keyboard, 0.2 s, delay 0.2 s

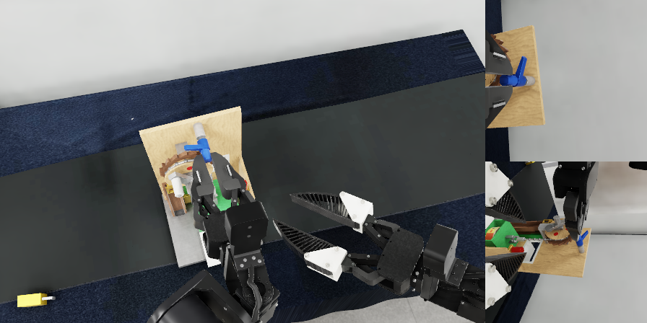R 74 781 291, -82 28 51, 53 1 85, 49. L -56 714 353, -29 17 94, 95 13 27, 14. Camera 1007, 0 90 44, 100 0 0

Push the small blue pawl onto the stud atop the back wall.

L> a1 w4 x2
